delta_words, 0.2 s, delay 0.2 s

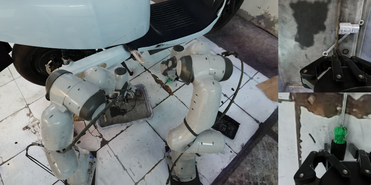R 260 1104 787, 4 100 5, -71 0 71, 62. L -105 1091 579, 0 100 -1, -22 1 98, 8. Camera 1113, 0 86 51, 100 0 0

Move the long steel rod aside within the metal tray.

R left 1 tipaway 0 close 4 L tipaway 0 close 5
